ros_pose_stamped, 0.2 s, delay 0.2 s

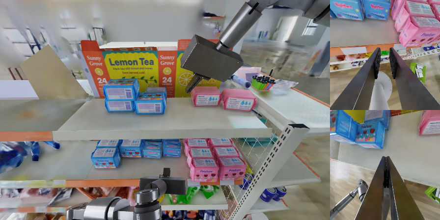R 521 -89 522, 35 39 -85, 17 -92 -35, 0. L 394 -28 124, 56 -24 -79, -15 -97 18, 16. Base. Head 0 33. Camera 55 0 733, 84 0 -55, 0 -100 0
right_pose: {position: {x: 0.5205, y: -0.0892, z: 0.5222}, orientation: {x: -0.961, y: -0.052, z: -0.191, w: 0.193}}
right_gripper: {position: 0.0000}
left_pose: {position: {x: 0.3942, y: -0.0277, z: 0.1241}, orientation: {x: 0.945, y: -0.046, z: 0.304, w: 0.110}}
left_gripper: {position: 0.0162}
base: {forward: 0.0000, left: 0.0000, turn_left: 0.000}
head: {pan: 0.000, tilt: 0.576}

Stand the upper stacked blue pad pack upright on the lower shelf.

right_pose: {position: {x: 0.5205, y: -0.0892, z: 0.5225}, orientation: {x: -0.961, y: -0.052, z: -0.191, w: 0.193}}
left_pose: {position: {x: 0.3606, y: -0.0103, z: 0.2078}, orientation: {x: 0.954, y: -0.041, z: 0.244, w: 0.168}}
left_gripper: {position: 0.0000}
